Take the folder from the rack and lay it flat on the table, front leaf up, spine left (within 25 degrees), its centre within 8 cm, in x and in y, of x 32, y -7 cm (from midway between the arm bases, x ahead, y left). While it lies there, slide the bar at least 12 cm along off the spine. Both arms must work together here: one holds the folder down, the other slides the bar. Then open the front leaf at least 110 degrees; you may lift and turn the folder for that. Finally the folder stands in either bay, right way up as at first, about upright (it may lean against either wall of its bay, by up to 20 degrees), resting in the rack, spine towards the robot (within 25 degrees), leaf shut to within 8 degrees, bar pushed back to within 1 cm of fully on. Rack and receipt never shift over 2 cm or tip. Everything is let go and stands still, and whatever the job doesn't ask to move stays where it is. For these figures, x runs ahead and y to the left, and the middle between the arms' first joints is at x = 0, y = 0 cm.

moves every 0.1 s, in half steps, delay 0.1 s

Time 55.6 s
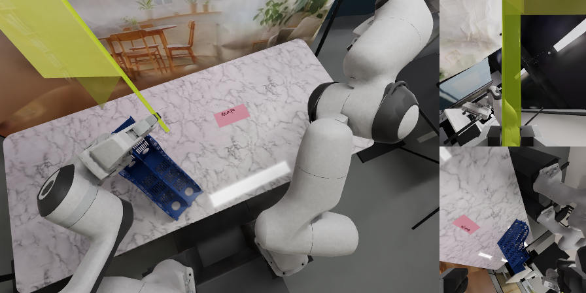C569 R604640379428557460505447416076e575612315 L466608310580463547500422438014e434589172

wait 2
R500498500500500500494 L502496501499500502490
R498498499500500500494 L504494502500498506490
L507484505498494514490
R500498500500500500507 L510474506498490525490
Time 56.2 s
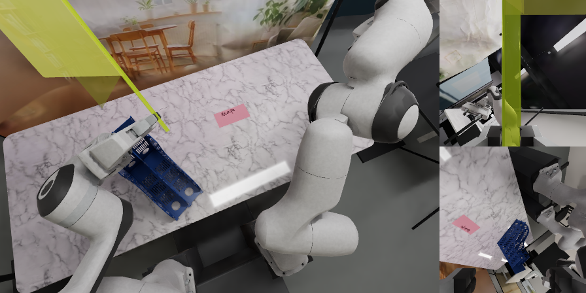C569 R604640379428556460505447416067e575612316 L466607310580463547501422438014e434589172

L512460507497484535490
L511448505498480542490
L510440502496478548490
L509436499495476550490
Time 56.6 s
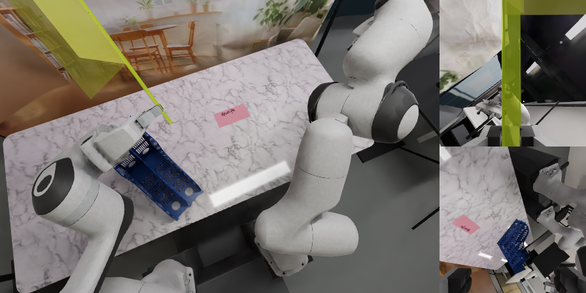C569 R604640379428556460505447416070e575612316 L469603313582478552519423438014e437590170

L508436501495474550490
L507438503495474550490
L507442505495474550490
L506442507495474550490
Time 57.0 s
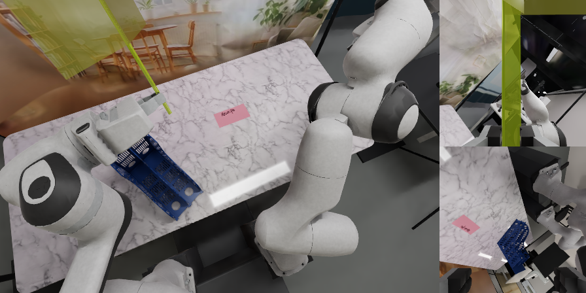C569 R604640379428557460505447416070e575612316 L472594314579500561544432442014e444591165

L505442509495472550490
L504442510495470550490
L506442511496470548490
L506440511496470548490
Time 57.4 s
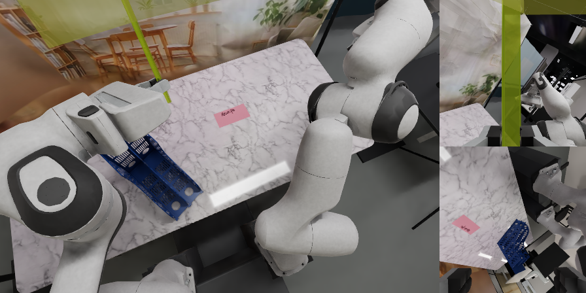C569 R604640379428557460505447416070e575612316 L474585315569521569567446449014e452591165

L506440513496470548490
L503440514496470548490
L502440516496470548490
L503440519498470549490
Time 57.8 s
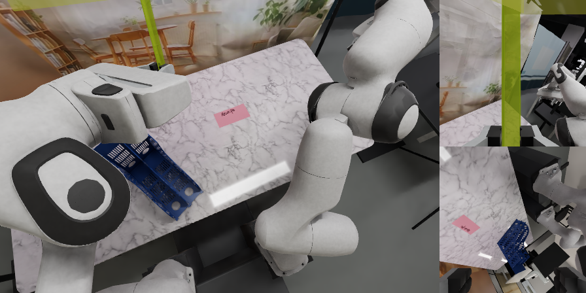C569 R604640379428557460505447416070e575612316 L476577316553538576584466458014e461592166

L504442521498470549490
L504442521496470548490
L497454524498470547490
L489464526501470546490
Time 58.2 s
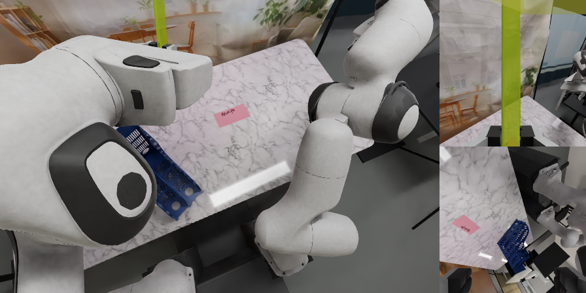C569 R604640379428557460505447416070e575612315 L478568319531549582595491469014e471592169

L475484531504470545490
L464500535508470544490
L453516541514468545490
L446528543519468544490
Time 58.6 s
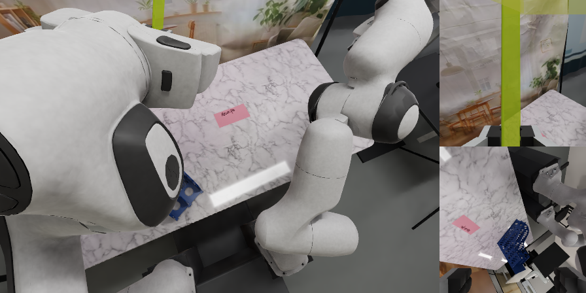C569 R604639379428557460505447416070e575612315 L475566323509552585597515481014e480592174

L442540543521468545490
L436548541522468548490
L434550536524468548490e567526527
L433550531523468550490e571530533
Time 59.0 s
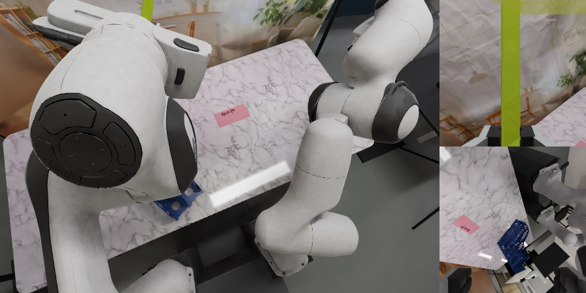C569 R604640379428556460505447416070e575612315 L468570331487543589593537496014e487593179

L433548527523468550490
L436548526524468548490
L436546526525468549490
L436548526525466549490
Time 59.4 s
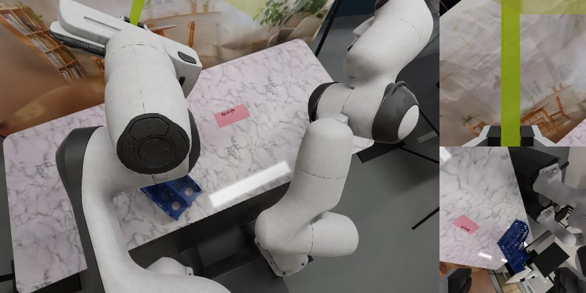C569 R604640379428556460505447416070e575612315 L460576338468528590580559511014e496595187

L436548526525466549490
L435548523525466549490
L440550521524468547490
L445554519523470544490
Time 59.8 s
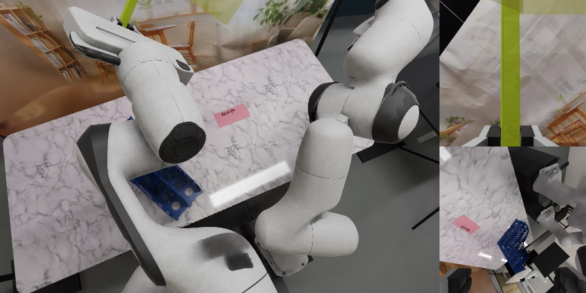C569 R604639379428556460505447416070e575612315 L452582345452509587562574527014e507602200

L464568509514480536490
L480582501507488526490
L503592486497498514490
L518596477490506503490
